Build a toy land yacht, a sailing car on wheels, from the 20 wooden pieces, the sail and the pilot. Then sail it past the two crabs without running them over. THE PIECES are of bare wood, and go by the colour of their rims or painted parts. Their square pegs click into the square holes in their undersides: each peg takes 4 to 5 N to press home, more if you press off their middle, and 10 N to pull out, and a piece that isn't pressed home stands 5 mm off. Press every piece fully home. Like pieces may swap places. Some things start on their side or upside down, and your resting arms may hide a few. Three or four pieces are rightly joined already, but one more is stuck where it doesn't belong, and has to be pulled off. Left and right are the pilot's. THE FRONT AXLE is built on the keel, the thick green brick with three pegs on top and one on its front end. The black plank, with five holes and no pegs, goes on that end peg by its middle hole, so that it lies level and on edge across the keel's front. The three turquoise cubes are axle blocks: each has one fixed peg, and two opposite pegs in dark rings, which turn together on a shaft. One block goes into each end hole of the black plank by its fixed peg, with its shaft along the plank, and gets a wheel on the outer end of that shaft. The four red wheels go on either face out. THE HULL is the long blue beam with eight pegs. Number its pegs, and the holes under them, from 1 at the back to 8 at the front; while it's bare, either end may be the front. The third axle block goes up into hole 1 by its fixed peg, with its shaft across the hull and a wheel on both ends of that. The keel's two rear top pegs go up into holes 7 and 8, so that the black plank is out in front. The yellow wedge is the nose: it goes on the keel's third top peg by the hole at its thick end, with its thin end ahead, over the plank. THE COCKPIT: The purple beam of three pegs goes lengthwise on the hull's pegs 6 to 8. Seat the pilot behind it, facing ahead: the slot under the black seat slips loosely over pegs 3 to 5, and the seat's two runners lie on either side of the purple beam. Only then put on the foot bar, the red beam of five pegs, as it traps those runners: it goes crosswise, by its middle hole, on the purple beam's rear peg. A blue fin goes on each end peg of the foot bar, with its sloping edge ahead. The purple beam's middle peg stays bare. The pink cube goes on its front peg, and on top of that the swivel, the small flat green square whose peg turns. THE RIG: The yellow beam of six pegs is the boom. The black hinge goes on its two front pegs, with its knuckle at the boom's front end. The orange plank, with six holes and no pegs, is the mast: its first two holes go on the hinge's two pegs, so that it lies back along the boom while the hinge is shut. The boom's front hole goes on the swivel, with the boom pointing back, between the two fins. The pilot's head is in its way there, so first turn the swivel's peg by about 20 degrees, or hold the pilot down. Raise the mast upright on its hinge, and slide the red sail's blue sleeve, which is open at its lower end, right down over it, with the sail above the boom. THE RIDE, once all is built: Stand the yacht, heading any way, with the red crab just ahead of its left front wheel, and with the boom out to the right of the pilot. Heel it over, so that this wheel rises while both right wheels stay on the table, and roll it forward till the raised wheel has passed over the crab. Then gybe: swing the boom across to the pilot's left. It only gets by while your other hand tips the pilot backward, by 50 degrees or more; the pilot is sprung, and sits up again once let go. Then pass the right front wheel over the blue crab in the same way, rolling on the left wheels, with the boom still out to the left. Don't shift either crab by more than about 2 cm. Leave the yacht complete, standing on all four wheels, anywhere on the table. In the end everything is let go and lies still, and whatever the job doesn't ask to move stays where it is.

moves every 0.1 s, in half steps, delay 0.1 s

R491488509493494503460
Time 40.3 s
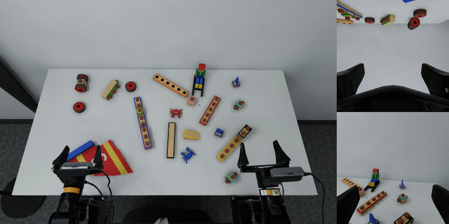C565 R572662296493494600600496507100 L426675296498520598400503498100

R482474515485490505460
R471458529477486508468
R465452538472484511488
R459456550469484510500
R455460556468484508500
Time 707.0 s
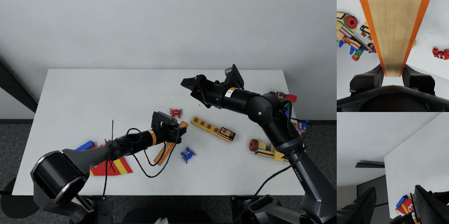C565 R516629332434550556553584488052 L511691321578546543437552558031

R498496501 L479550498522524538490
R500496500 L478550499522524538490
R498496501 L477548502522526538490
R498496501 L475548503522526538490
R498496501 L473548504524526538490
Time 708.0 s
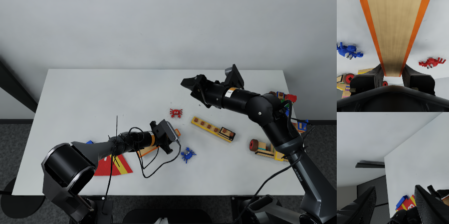C565 R516629332434549556553584488052 L504707321566567534450506586031

R497496499 L493536503
R498496501 L496526500
L497524497
L497524497
L496524495
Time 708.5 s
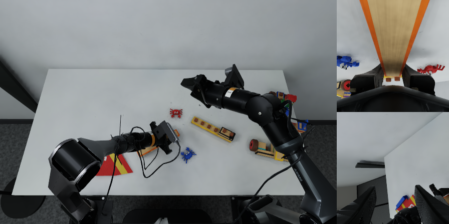C565 R516629332434549556553584488052 L503711322565568535450504586031

L496522495
L496522495
L496520495
L496518495
L496514495
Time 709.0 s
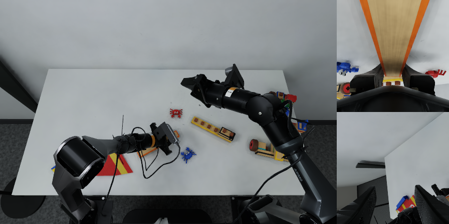C565 R516629332434549557553584489052 L503714322565568534450504587031

L496512495
L496512495
L496510495
L496510495
L496510495
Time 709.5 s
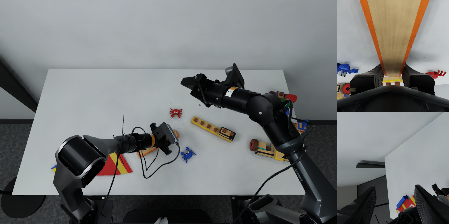C565 R516629332434549557553584489052 L503715322565568534450504587031

L496510495498498501523
L496510495496498502523
L496510495496498502515
L495510494
L495510494
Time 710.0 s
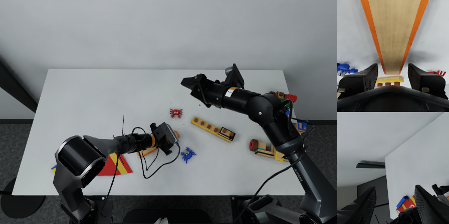C565 R516629332434549557553584489052 L503715322565568535450504586052

L495510494
L495510494
L495510494
L496510495
L496510495
L496510495
L496510495
L496510495
L494510496
L494508496
L497506497
L497506497
L497506497
L497506497
L497506497
L497506497
L497506497
L498506496
L499504498
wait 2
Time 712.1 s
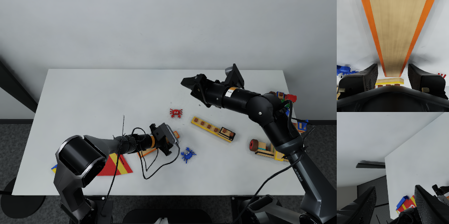C565 R516629332434549557553584489052 L503716322564569534450504586052

hold
R495522502491500500500 L480480489
R487544506479502498500 L460460481
R481566506470504496500 L439450492503494503500
R478578505463506495500 L427454509507490506500
R480572500463504497500 L430464519506488508500
R483570497465504496500 L427478529507482510500
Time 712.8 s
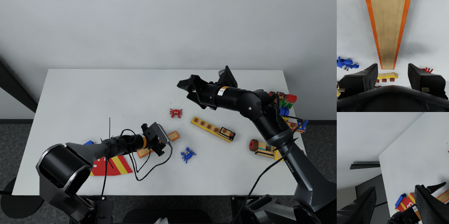C565 R513637335436557551553581477052 L493709321562569537445504584052

R484570494464504494500 L424486537508480512500
R484570494464506494500 L421492543508476514500
R485576491464508492500 L419492544507476515500
R486580489461508491500 L415492541507474515500
R488570488465508492500 L427492533506478513500
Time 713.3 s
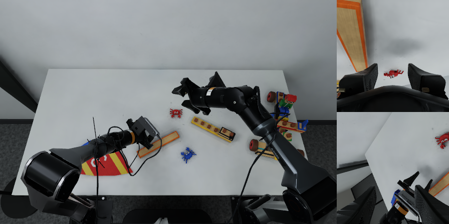C565 R510651336440569541554573458052 L478707327550572548433497574052

R489576485462508489500 L430492525506480513500
R490584483459510488500 L429492523504480514500
R494568483469508490500 L447492518504486509500
R495572480466510487500 L469494510502492505500
R496578477463512486500 L488492503
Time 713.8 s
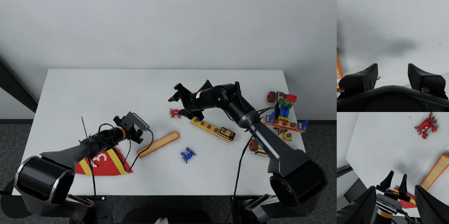C565 R507665335446579528556559441052 L466707332538574555424490565052

R497566479468510488500 L495492502
R500570476467512484500 L495492502
R501576473466514483500 L496492502
R502560475471512485500 L496492502
R505568472468514484500 L496492502
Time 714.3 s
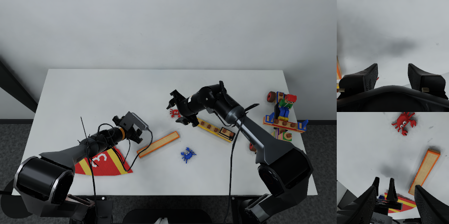C565 R506678333455588516555541427052 L465707332537575555424490564052

R506574469465514481500 L496494502
R505558473471512485500 L496494502
R509564467469514481500 L496492502
R511568466468514477500 L496494502
R510556469474512481500 L496492502
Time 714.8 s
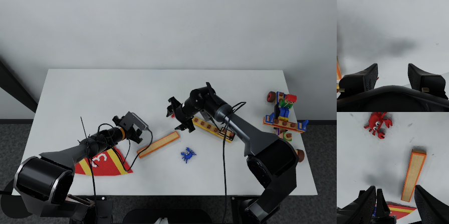C565 R506690331465594505552523418052 L465707332537575555424490564052

R510554469474512481500 L496492502
R511550471477512484500 L496494502
R511550471479512483500 L496492502
R511536475483508486500 L496492502
R509532476486506489500 L496494502
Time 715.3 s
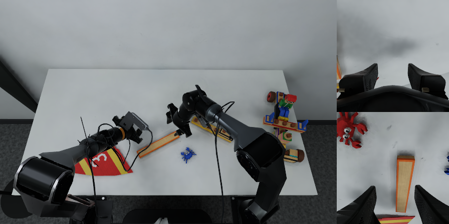C565 R506700328474596495547509412052 L465707332537574555424490564052

R507530477488504492500 L496494502
R506528480490502493500 L496494502
R505528482490502493500 L496492502
R504528480490504493500 L496492502
R504530480493504494500 L496494502
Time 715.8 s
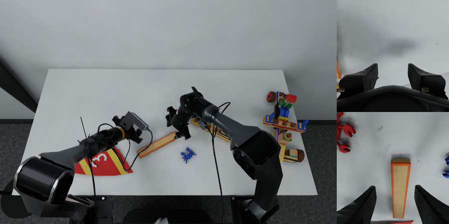C565 R506704326477597492547504412052 L465707332537574556424490564052

R505528482493504494500 L496496502
R506526484493504494500 L496496502
R506518484493504494500 L498496501
R507514486493504494500 L498496501
R509512485494502496500 L498496501
